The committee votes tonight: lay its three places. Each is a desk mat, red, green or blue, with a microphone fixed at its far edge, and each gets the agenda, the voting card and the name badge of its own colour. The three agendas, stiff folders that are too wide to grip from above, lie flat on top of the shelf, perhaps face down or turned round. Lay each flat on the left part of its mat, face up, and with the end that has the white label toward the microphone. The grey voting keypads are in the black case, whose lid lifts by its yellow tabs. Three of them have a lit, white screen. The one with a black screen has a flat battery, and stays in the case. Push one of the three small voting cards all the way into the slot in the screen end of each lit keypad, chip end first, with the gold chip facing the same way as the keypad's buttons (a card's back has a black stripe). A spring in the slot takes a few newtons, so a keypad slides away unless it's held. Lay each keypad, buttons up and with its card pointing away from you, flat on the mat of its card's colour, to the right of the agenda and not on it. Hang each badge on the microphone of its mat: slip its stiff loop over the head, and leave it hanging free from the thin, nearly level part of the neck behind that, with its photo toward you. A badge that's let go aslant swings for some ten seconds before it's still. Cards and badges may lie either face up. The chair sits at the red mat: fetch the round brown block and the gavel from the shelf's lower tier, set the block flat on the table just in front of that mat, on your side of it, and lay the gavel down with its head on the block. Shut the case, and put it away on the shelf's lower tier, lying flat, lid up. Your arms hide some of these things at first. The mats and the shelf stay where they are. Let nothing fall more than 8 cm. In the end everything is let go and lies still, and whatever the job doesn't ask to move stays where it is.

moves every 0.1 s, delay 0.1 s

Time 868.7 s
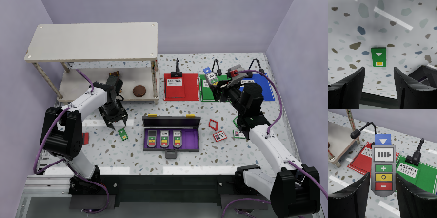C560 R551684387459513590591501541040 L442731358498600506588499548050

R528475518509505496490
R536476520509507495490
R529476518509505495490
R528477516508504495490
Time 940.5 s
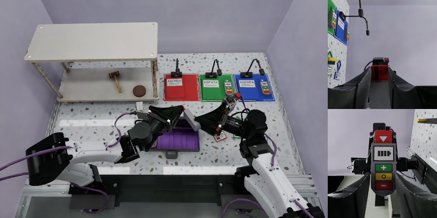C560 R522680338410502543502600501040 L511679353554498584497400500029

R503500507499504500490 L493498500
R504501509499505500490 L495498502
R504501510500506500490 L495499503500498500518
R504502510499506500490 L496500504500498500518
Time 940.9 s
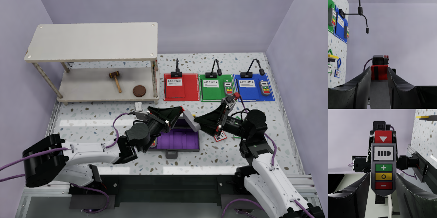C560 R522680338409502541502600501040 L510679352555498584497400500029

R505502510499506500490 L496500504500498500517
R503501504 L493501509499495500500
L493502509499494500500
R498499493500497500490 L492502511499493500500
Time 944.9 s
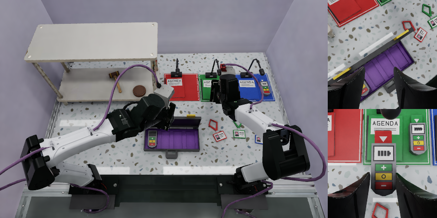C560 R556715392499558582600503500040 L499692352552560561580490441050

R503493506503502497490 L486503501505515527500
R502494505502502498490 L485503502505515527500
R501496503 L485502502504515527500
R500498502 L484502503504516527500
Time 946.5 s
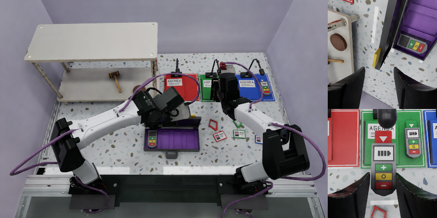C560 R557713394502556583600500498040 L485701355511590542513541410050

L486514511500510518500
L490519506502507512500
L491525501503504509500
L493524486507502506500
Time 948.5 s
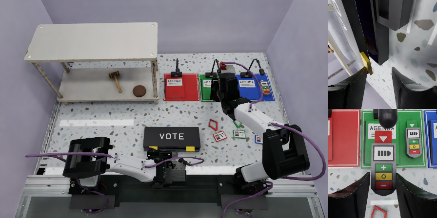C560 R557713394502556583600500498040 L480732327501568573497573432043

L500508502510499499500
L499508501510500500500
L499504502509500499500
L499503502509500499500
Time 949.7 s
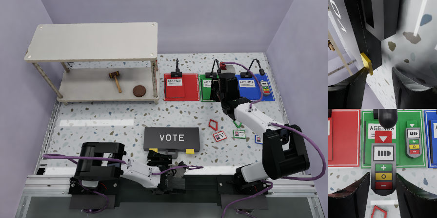C560 R557713394502556583600500498040 L480737327501560580499580440043

L498502501
L499502501
L498502500
L499502499
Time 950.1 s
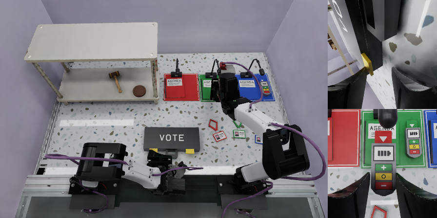C560 R557713394502556583600500498040 L480737328501558582498582443043

L499501499
L499502499
R489505506 L499498494
R478511513 L499494489
R469517520499501499490 L499491482
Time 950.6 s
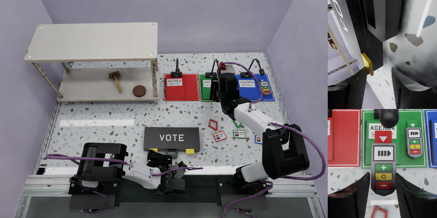C560 R554715394501557582600500499040 L480737327502557582500582443043

R467515526501502498490 L500488477
R469507531505504498490 L501486475
R481497526507505499490 L502486483
R484498528507505500490 L500480488
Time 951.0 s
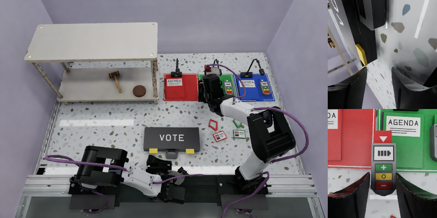C560 R543725399500561580600498502040 L481736320503558581500581441043

R485501531507505500490 L498475491
R480507537507505499490 L500469489
R484505528506504499490 L502472491
R483503526505502501490 L499463500499497498500
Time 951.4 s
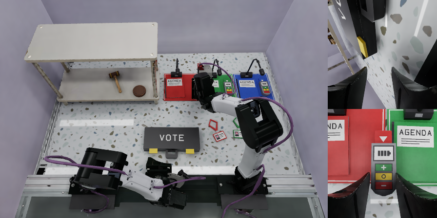C560 R537731406502559581600497500040 L480733317502558581499581442043

R482498529505502503490 L496454509497495495500
R485492528505502503490 L492446519495491490500
R490491520505502502490 L489444526494489486500
R497491508503502501490 L488454526494490489500
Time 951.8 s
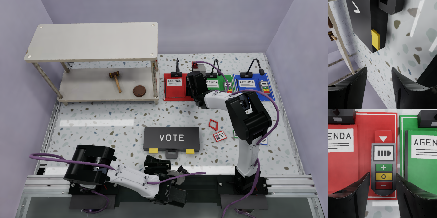C560 R533733412500558582600499500040 L478723320502562579512578439043

R500490506503502501490 L484459526494491491500
R501490506503502500490 L481463526494492492500
R501490506503502500490 L481465525495493493500
R501490506503502500490 L477464525495492491500
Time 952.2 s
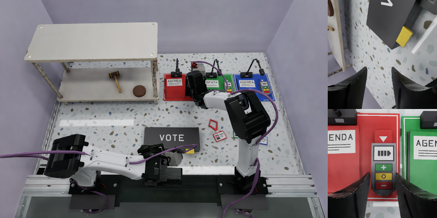C560 R532733412501557582600500500040 L474714328500566575530571437043

R501491505 L474465525495492490500
R501493503 L474468522496493491500
R501496501 L470468522496493490500
R500498500 L468469521496493490500
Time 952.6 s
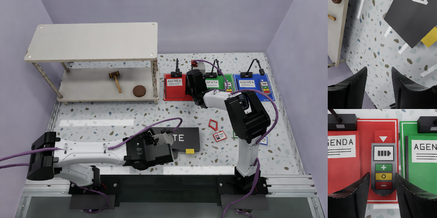C560 R533731413502556583600499498040 L467706335501569572546564438043

R500498500 L470473519496494492500
R499498500 L466474518496493491500
R499498500 L465475516496493490500
R499498500 L468476514497494490500
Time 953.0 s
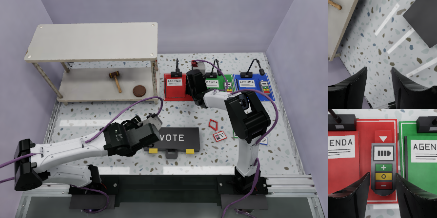C560 R533731413502556583600499498040 L457701342500572569561555443043

R499498500 L466475512498494488500
R500498500 L465475510498494487500
L470478509499495489500
L468476507500494487500
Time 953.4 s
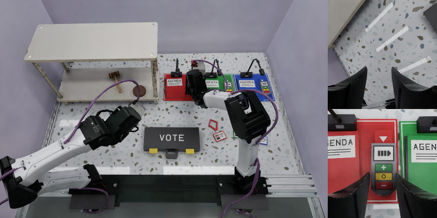C560 R533731413502556583600499498040 L444696346499574567575545452043

L469476505500495486500
L474478505501496487500
L472475503503495485500
L475475501504496484500
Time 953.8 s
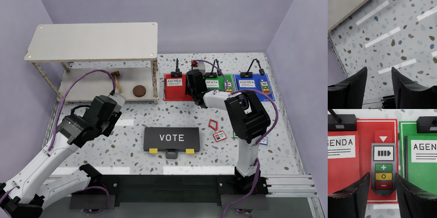C560 R533731413502556583600499498040 L434694347500575566586534461043

L482476501504498487500
L482475500505497486500
L488476499506500486500
L487478499505499487500
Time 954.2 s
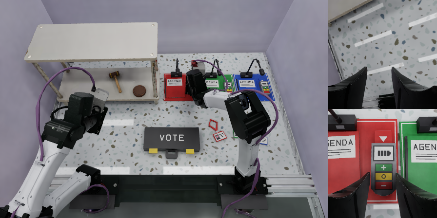C560 R533731414502556583600499498040 L425691347503574567594521472043

L488478498506498488500
L495478498507501489500
L496478498508501490500
L496478498508501492500
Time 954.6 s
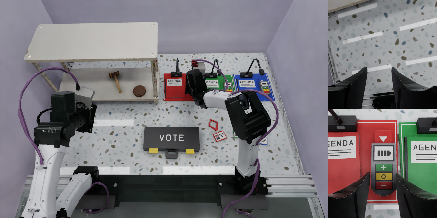C560 R533730414502555583600499498040 L420690346504574567598510483043

L499479498508503494500
L499479499508503494500
L498479499508502494500
L497478499509501494500
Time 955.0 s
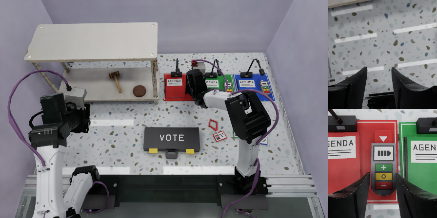C560 R533730414502555583600499498040 L417689345507573568599502488043

L499478499509502496500
L502479500508504498500
L505480500508506500500
L505480500507506501500
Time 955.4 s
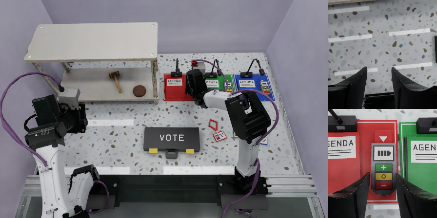C560 R533730414502555583600499498040 L416689345509571570599497490043

L503481500507505502500
L502481500507504502500
L501484501507503502500
L501490500504502501500
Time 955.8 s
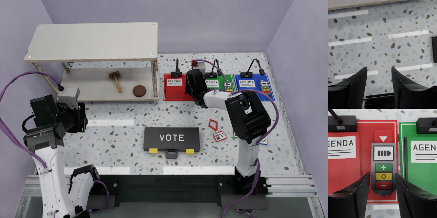C560 R533730414502555583600499498040 L417685345510568573599499487043

L501497500
hold
hold
hold
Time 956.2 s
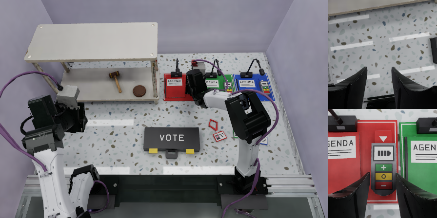C560 R533730414502555583600500498040 L417684345511566574599499486043

R497506500
R496509500
R495511500
R495514499
R496519498
R496523497
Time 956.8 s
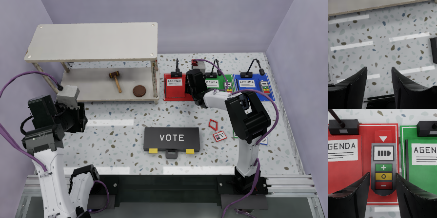C560 R532729415501553585600501498040 L417684345511566574599499486043

R497525496497499498490
R498528495496499498490
R499529494496499498490
R499527493496500498490
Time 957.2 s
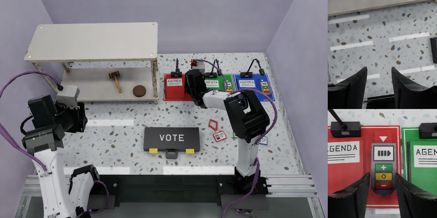C560 R531730416500552585600502498040 L417684345511567574599499486043

R499527492495500498490
R500526491495500497490
R500525491495500497490
R500525491495499497490
R500525491495500497490
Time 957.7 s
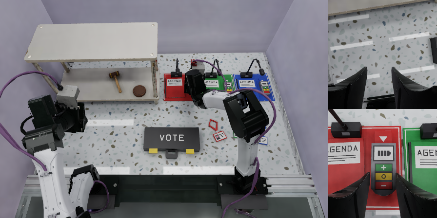C560 R531731416500552586600502499040 L417684345511567574599499486043

R501523492495500497490
R501516494496500498490
R502505498
R502500499
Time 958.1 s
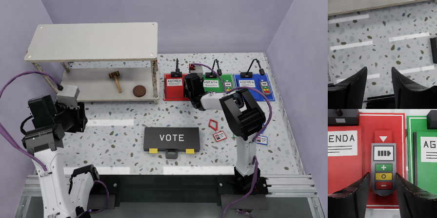C560 R530736414501555583600500500040 L417684345511567574599499486043

R502500499
R502500499
R502500500
R502500500
R502500499
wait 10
R501500500500500500514
R501500500500500500512
R501500499500500500512
hold
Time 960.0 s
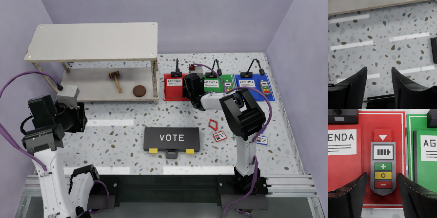C560 R531737413501556583600499499051 L417684345511567574599499486043

R499497502
R499495503
R499495503
R498489503
R498482503
R498470500
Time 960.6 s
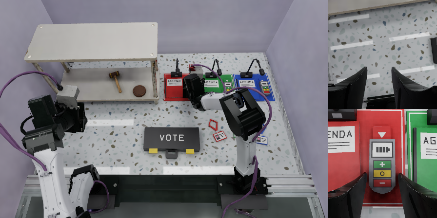C560 R531737413501557582600499499051 L417684345511567574599499486043

R499461497
R503462486498499499500
R506468477494498497500
R511485467489496494507
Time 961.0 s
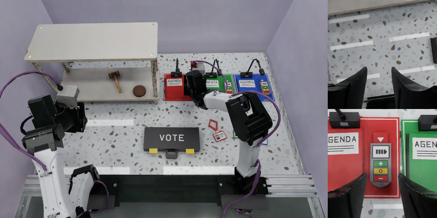C560 R532726410501556583600500499051 L417684345511567574599499486043

R516501458484494492507
R516514458482493492505
R518522453478491492505
R519521453477491492500
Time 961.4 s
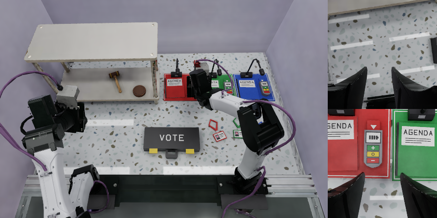C560 R536724400502564577600495502058 L417684345511567574599499486043

R517518457479491494500
R519515455478492494505
R520515453477492495505
R517514458479492496500
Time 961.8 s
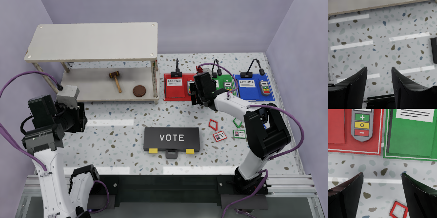C560 R542726390502576565599491508065 L417684345511567574599499486043

R519514455476492496505
R520514452474492496505
R515512459478492497500
R516509457477492498500
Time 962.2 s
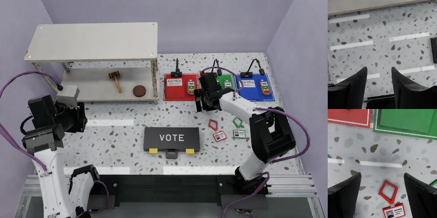C560 R549729379503587549599489513070 L417684345511567574599499486043

R516506456476491498500
R518505451472490498505
R519504451472489499505
R512501461477490500500
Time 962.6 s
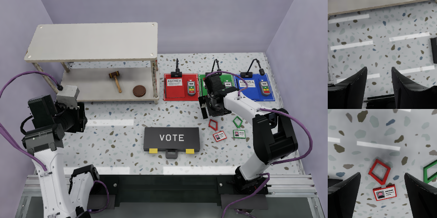C560 R555731368504595530598490519074 L417684345511567574599499486043

R508499467480490501500
R505498471483490502500
R505497474484490502500
R504498476485491502500
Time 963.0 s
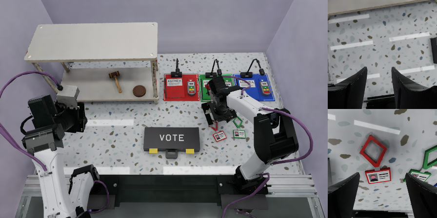C560 R559732360503599516596492526074 L417684345511567574599499486043

R502497481488493502500
R500497484489493502500
R500497486490494503500
R500497486490494503500
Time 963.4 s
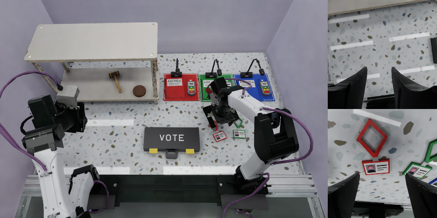C560 R560732356503600509595494531074 L417684345511567574599499486043

R501498486490494503500
R500498486490494503500
R499498487490495503500
R498498489492496502500
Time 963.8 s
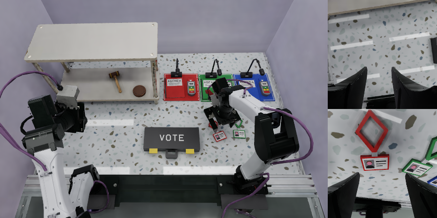C560 R561732354502600505594496534074 L417684345511567574599499486043

R497498491493496502500
R497498493494497502500
R497498494494497502500
R497498494494498502500
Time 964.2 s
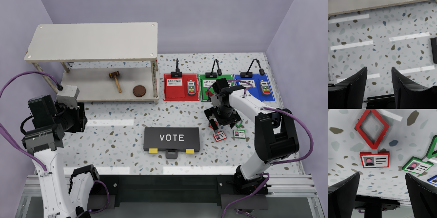C560 R562732353502600504594496535074 L417684345511567574599499486043

R496499494494497502500
R496499495495498502500
R497501496496499502500
R499501497497499501500
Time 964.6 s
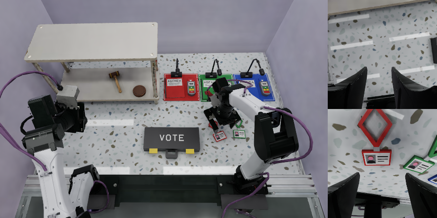C560 R561731352501600500593499536074 L417684345511567574599499486043

hold
hold
hold
hold
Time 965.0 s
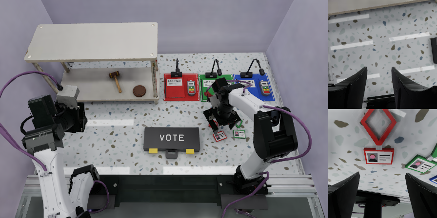C560 R561731351500600498593501537074 L417684345511567574599499486043

R499506500
R498511499
R498518498501502500500
R498522496
R498523494
R497519495
R496516497
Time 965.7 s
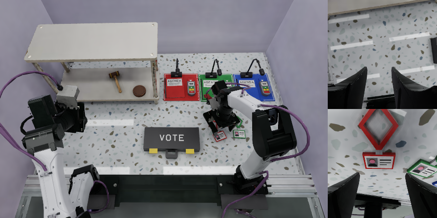C560 R561736350500600498593501537074 L417684345511567574599499486043

R496515498
R496516497
R497516496
R497515495
